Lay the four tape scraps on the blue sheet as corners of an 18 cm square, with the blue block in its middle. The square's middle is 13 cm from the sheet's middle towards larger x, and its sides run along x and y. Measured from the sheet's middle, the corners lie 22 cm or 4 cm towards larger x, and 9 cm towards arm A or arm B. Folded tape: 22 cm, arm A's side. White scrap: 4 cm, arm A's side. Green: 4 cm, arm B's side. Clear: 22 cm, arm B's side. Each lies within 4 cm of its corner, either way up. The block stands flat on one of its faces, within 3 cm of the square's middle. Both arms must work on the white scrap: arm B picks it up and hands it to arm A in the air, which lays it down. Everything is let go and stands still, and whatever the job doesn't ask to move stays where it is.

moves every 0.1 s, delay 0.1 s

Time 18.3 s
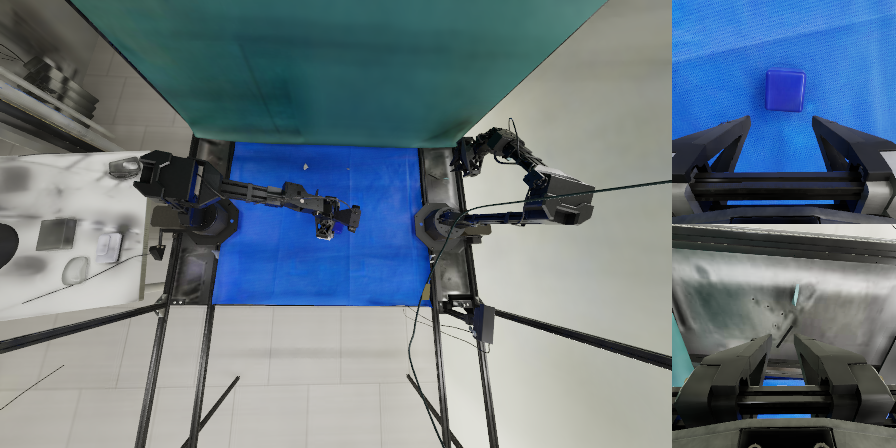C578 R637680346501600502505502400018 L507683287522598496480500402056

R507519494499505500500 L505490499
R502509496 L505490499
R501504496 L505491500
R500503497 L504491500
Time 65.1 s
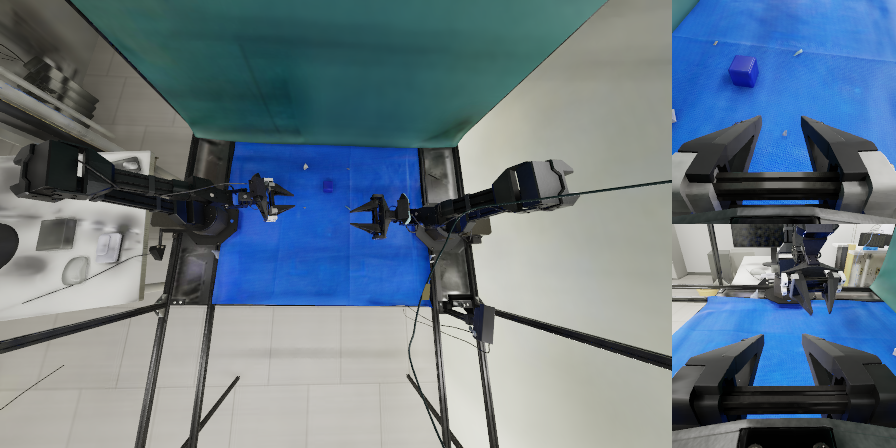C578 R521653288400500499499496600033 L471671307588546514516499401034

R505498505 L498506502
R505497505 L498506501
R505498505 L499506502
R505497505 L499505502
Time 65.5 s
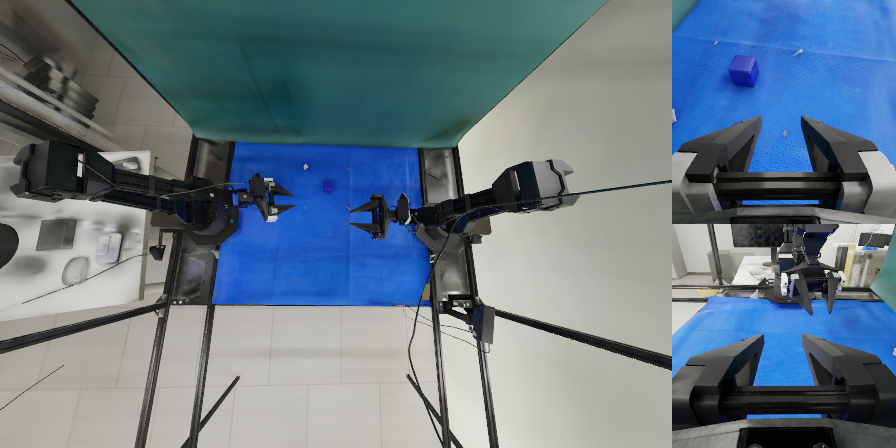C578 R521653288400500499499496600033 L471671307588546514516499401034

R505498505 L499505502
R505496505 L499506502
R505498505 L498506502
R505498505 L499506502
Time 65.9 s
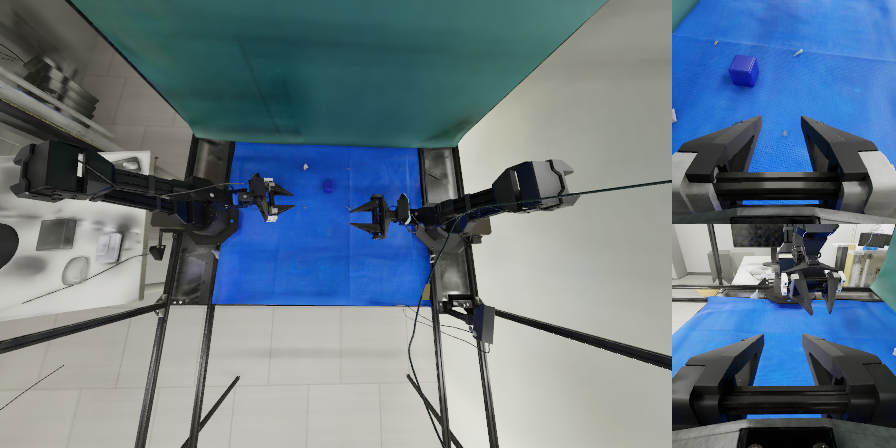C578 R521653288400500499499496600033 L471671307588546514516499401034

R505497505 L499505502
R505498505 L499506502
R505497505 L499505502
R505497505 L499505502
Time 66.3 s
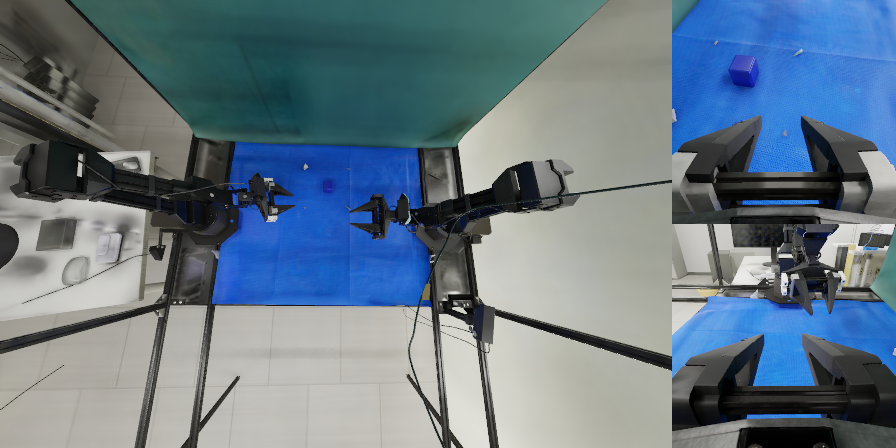C578 R521653288400500499499496600033 L471671307588546514516499401034

R505497505 L499505502
R505497505 L499505501
R505497505 L499505502
R505497505 L499505502
R505497505 L499506502
R505498505 L499506501
R505497505 L499505502
R505498505 L499505502
R505498505 L499505502
R505498505 L498506501
R505497505 L498506502
R505498505 L499505502
R505497505 L499506502
R505498505 L499505502
R505498505 L499505502
R505498505 L499505502
done
